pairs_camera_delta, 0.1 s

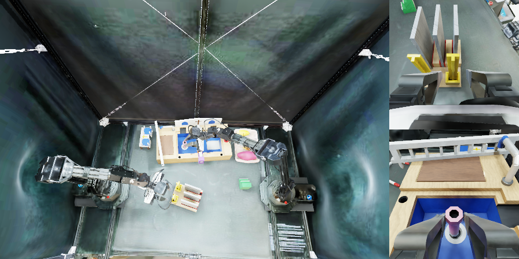R -52 79 1244, -87 27 42, -8 -90 43, 22. L -133 324 1063, 65 52 55, -32 85 -42, 38. Camera 1249, 3 -43 -90

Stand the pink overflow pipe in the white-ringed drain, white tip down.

R: position x=+0 y=+3 z=+6 rotation rx=+0.3 ry=-0.1 rz=-0.2 grip=-22 | L: position x=+0 y=+0 z=+0 rotation rx=+0.0 ry=+0.1 rz=+0.0 grip=+1
